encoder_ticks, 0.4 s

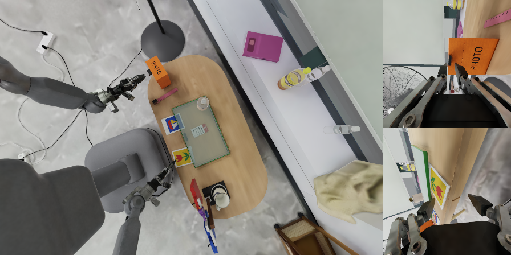R joints -70 57 -40 79 130 33 -23, 245 -56 -8, 76 36 -55, -49 -25 -84, 84. L joints 84 -43 15 -68 24 13 -73, 290 453 133, 99 17 -2, -2 -1 -100, 19. Camera 411 54 841, 2 6 -100, 93 -37 0
1252,2698,1591,2943,3526,2419,1781,84,3006,1557,2220,1273,2316,2199,1215,19

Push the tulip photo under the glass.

1268,2720,1611,2912,3538,2398,1783,84,3006,1557,2220,1273,2316,2199,1215,20
